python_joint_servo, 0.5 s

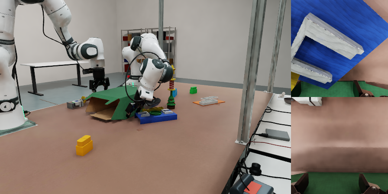R joints 50 12 26 -135 -15 147 -92, 127 -23 94, 4 1 -100, 1 100 1, 89. L joints -35 68 -21 -53 -2 98 -47, 401 -37 12, -49 0 -87, 0 -100 0, 89. Camera 1120 -907 397, -57 79 -24, 81 58 0
right.servo_j([0.869, 0.213, 0.452, -2.355, -0.260, 2.567, -1.610])
right.gripper.move(0.089)
left.servo_j([-0.613, 1.187, -0.369, -0.927, -0.036, 1.716, -0.816])
left.gripper.move(0.089)

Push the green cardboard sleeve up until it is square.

right.servo_j([0.828, 0.177, 0.464, -2.359, -0.195, 2.522, -1.693])
left.servo_j([-0.604, 1.164, -0.373, -0.988, -0.043, 1.746, -0.818])
